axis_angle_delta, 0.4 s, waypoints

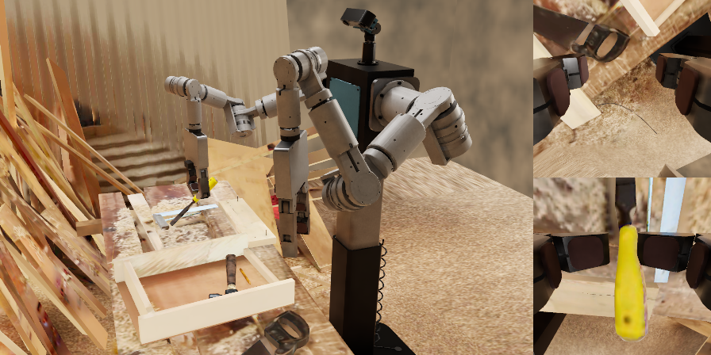R 513 -357 81, 0 0 -100, 9 -100 0, 4. L 437 441 266, -9 -2 -100, -66 -75 7, 102. Camera 948 1614 908, -32 -88 -34, -94 34 0

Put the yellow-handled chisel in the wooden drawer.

right position: -1.2 -0.3 0.2; rotation: 0.03 -1.00 0.03 0.7; gripper: 0.0
